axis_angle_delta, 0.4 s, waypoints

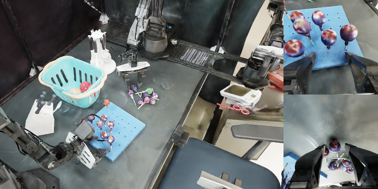R -48 -139 19, -8 20 -98, -64 -77 -10, 42. L -89 189 24, -25 -79 -57, -95 31 -2, 63. Camera -426 516 782, 31 -60 -73, -89 -46 1

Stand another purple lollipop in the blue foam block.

right position: 0.0 0.0 0.0; gripper: 0.0
left position: 0.4 0.7 -1.0; rotation: 0.95 -0.20 0.23 2.7
